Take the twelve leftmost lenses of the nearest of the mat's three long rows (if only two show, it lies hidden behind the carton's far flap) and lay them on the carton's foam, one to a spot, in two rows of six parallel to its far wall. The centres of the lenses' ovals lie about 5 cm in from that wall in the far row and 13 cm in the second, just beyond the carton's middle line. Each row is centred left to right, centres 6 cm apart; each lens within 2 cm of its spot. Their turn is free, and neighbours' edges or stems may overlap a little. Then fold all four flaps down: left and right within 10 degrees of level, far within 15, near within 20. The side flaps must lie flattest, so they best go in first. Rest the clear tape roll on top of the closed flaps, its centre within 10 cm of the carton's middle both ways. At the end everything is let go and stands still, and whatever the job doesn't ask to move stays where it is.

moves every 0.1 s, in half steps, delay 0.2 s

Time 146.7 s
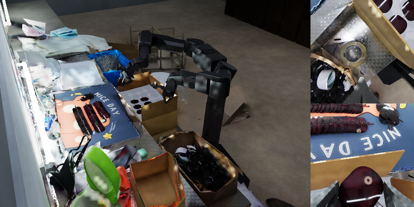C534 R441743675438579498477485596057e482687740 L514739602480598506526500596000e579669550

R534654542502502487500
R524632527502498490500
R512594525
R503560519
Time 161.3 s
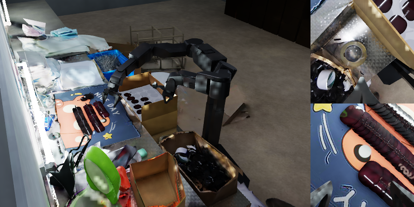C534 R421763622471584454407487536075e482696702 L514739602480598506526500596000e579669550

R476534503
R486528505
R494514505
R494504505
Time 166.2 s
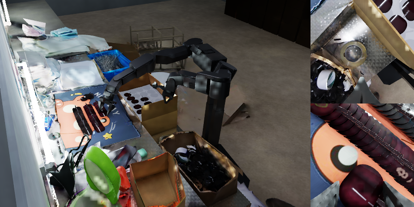C534 R413773622465582454410484540056e486706689 L514739602480598506526500596000e579669550

R495466491
R499484496
hold
hold
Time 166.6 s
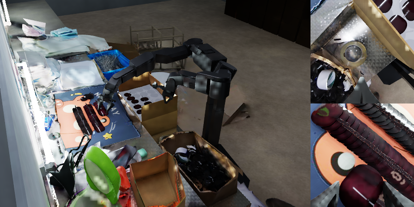C534 R412768620463580453410482540056e486704689 L514739602480598506526500596000e579669550

hold
hold
hold
hold
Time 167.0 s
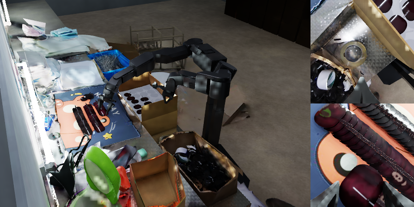C534 R413769620464580453410482539056e485702692 L514739602480598506526500596000e579669550

hold
R511476506500502500508
R524450511
R550406525
R562378532497498497500
R587392559500510494500
R598420581503524494500
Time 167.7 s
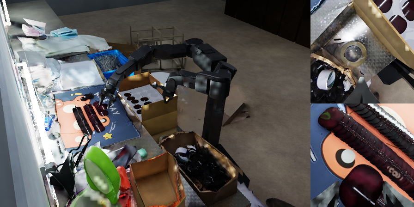C534 R417754626460580456412481544056e482693706 L514739602480598506526500596000e579669550

R609472607506532489500
R607496622509540486500
R599506626509542486500
R592504624509544489500
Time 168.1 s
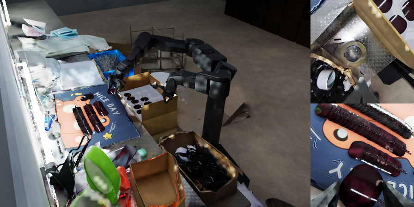C534 R431743649451583473430482569056e482681729 L514739602480598506526500596000e579669550

R589510630512546489500
R586514630512544489500
R583546617507534490500
R576578604506524492500
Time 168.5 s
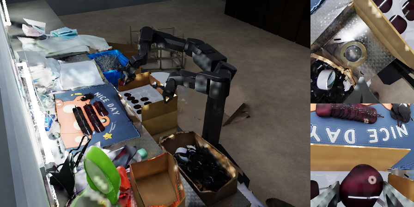C534 R447743676450587497460480590056e485679743 L514739602480598506526500596000e579669550

R572616581505512490500
R570640558503500489500
R556620543503498489500
R541592536500500492500
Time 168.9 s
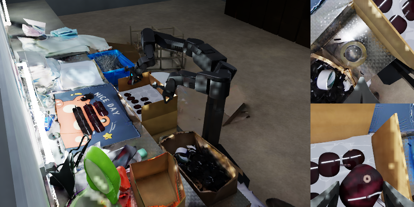C534 R459761693452587505470478593056e485688753 L514739602480598506526500596000e579669550

R522558521
R519548515500502494500
R508534506
R504530504
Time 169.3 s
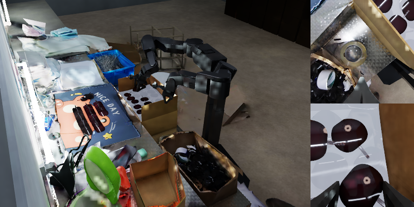C534 R464773697454588505469479593056e485700756 L514739602480598506526500596000e579669550

R503524506500502497514
R500516506500502497508
R500510506
R500510508
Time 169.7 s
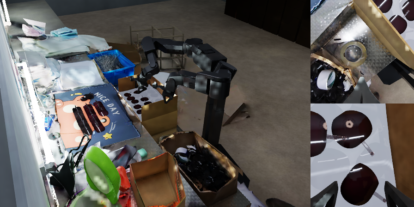C534 R465776697454589504468479592065e485702756 L514739602480598506526500596000e579669550

R500510508
R497510508
R498508507
R497504506
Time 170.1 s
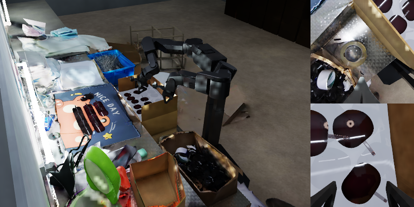C534 R465776697454589504468479593064e485702756 L514739602480598506526500596000e579669550

R496502504
R497502503
hold
hold
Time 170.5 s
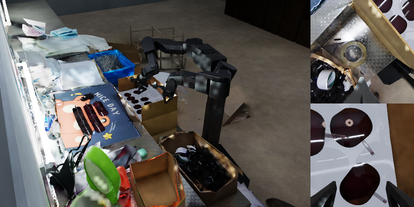C534 R464777698455589505469479593064e485703757 L514739602480598506526500596000e579669550

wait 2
R497478497
R495458494
R476416473
R462384456
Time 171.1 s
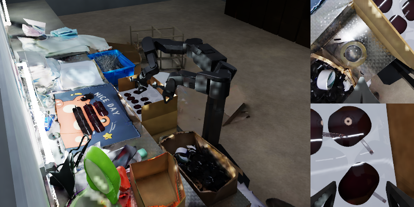C534 R464775698456589505470479593064e485699756 L514739602480598506526500596000e579669550

R446370438498494507500
R442372428498492507500
R430398412497478508500
R422424395494466508500
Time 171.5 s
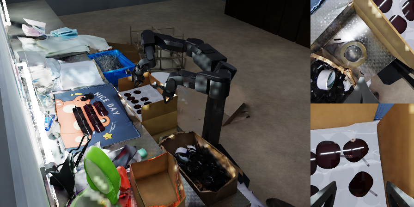C534 R455751685455589500463481591064e485684750 L514739602480598506526500596000e579669550

R420462389494460508505
R414476383493454510505
R416488382491452508507
R413494384491454508505
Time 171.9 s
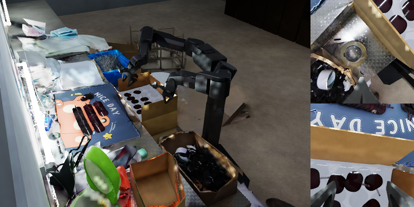C534 R444745665456588483437484576068e484679741 L514739602480598506526500596000e579669550

R416510385493456504506
R410512384491458505500
R411546406494470505500
R408578430496484504500
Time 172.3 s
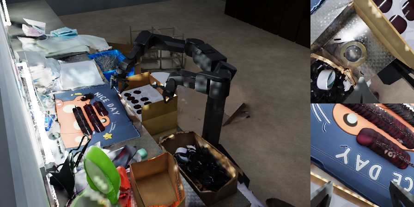C534 R430746640466585460412486546075e482684725 L514739602480598506526500596000e579669550

R427600461
R436600483501508501500
R458576493503506503500
R463558498503508503500
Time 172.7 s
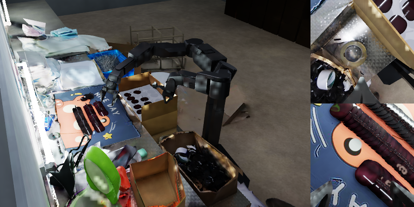C534 R418763628469583454408487537075e482697705 L514739602480598506526500596000e579669550

R483538494
R492530494
R499516496
R502506496
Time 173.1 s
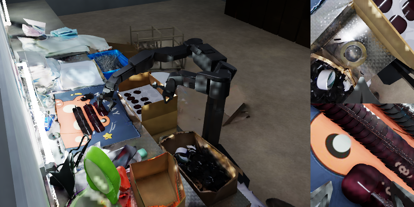C534 R412773628467583455410486541075e483705696 L514739602480598506526500596000e579669550

R503500492
R506498489
R506498489
R506500489
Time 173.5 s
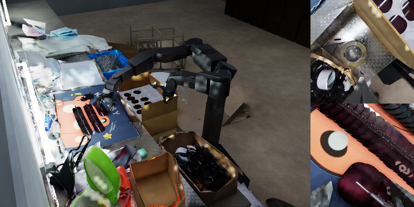C534 R412773629467583456410486541075e484706695 L514739602480598506526500596000e579669550

R506498489
R505498493
hold
hold
hold
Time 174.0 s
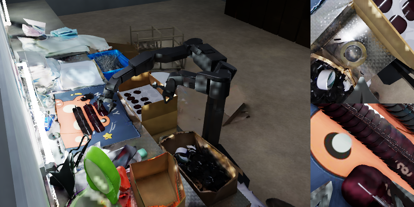C534 R413773628467583456410485540075e484706695 L514739602480598506526500596000e579669550

hold
R501506499
R503516497
R501522499
R503530500
R503526500501500499496
R500514503
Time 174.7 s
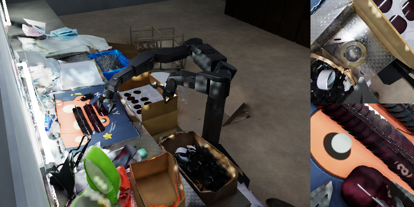C534 R413775627467583455409485540075e484706694 L514739602480598506526500596000e579669550

R497508503500502500494
R498510504500502500494
R501510501501502499494
R503510503501500499494
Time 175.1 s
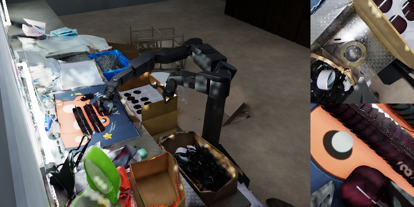C534 R413776627466583455409485539067e485708693 L514739602480598506526500596000e579669550

R503510500500500497494
R501510501501502499494
R500508500500502500494
R506506500499498499494
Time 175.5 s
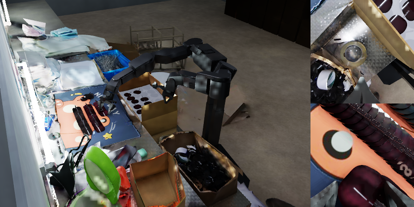C534 R412776627466583455410484540058e485708693 L514739602480598506526500596000e579669550

R504508502500500497494
R506506500500500497495
R503506500499500499495
R502494496500500500507
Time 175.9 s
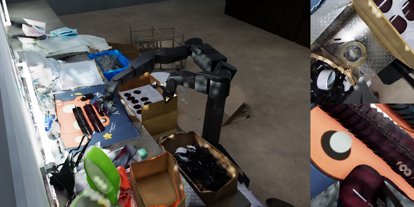C534 R413776627466583455410484540056e485708692 L514739602480598506526500596000e579669550

R499482490500500503500
R493466487498500504500
R491450481497498506500
R488442481497498508500
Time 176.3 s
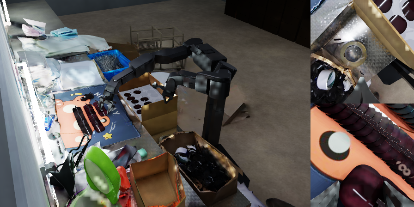C534 R412776627465583455410484541056e485708692 L514739602480598506526500596000e579669550

R485434478495500510500
R485440484497500508500
R492454486497498506500
R496466487
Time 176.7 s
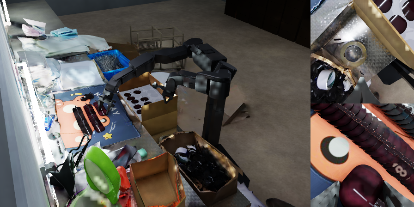C534 R411772626463582455411482541056e485706692 L514739602480598506526500596000e579669550

R498468489
R498468489
R498468489
R493472493
R494482497
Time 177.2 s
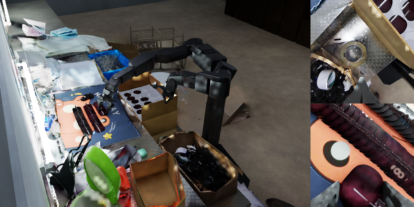C534 R411770625463581455410482540056e485705692 L514739602480598506526500596000e579669550

R497494500
hold
hold
hold
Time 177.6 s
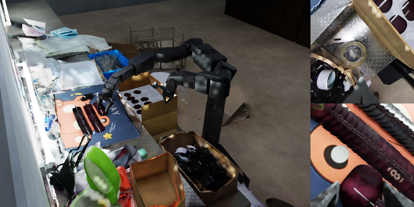C534 R411768624463581454410481540056e485704692 L514739602480598506526500596000e579669550

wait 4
R511476506500500500508
R522454512
R550414519499494499500
R561394534
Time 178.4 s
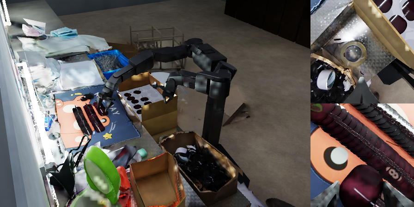C534 R413764624461581455411480541056e484699698 L514739602480598506526500596000e579669550

R590404551498496491500
R608426567498500486500
R616472591501506480500
R613500608501512477500
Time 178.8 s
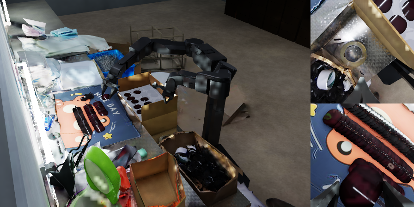C534 R423744636461582457413484547056e482685721 L514739602480598506526500596000e579669550

R614512613501512475500
R611508612501512477500
R607510611500512479500
R607518611500512479500
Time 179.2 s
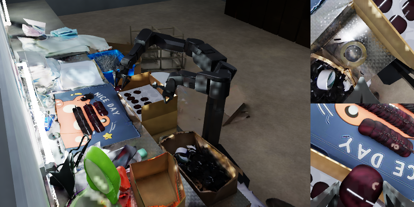C534 R442744660469587463420497560056e485681747 L514739602480598506526500596000e579669550

R599560593501510483500
R595592573500504489500
R587622548502498490500
R583646538506496489500
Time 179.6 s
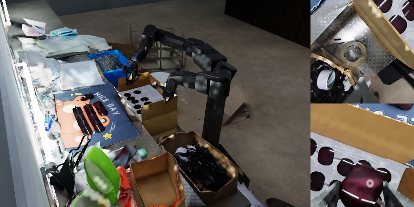C534 R457748679471588463427505568056e491684765 L514739602480598506526500596000e579669550

R564620528506496492500
R551594526503498492500
R530566521
R522554518503500494500
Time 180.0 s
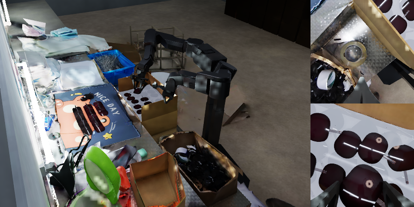C534 R468769683475590463426506567056e491692768 L514739602480598506526500596000e579669550

R514542509
R511540509
R511534509504500496514
R507526510504502496508
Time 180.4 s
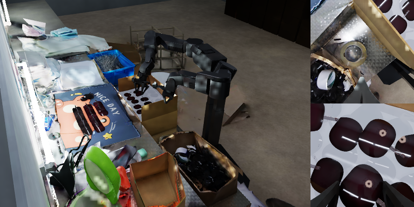C534 R470774684476590463426507566056e491695768 L514739602480598506526500596000e579669550

R505520509
R505520509
R507520507
R507520507
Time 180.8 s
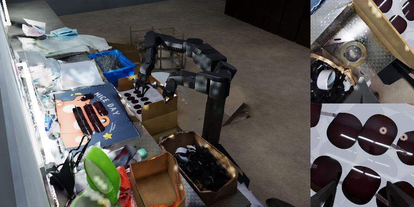C534 R470775685476590464426507567064e490696768 L514739602480598506526500596000e579669550

R504514507
R501508504
R497504503
R499504501
